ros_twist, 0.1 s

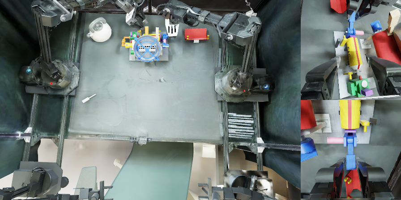R 259 -127 76, 0 -15 -99, 100 4 0, 19. L 287 16 95, -30 -74 -60, -92 7 38, 54. Camera -291 -28 1016, 18 0 -98, 4 -100 0

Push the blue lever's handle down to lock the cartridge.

right_twist: {linear: {x: 0.001, y: -0.022, z: -0.025}, angular: {x: 0.52, y: 0.01, z: 0.04}}
right_gripper: {position: 0.000}
left_twist: {linear: {x: 0.000, y: 0.000, z: 0.000}, angular: {x: 0.00, y: 0.00, z: 0.00}}
left_gripper: {position: 0.054}
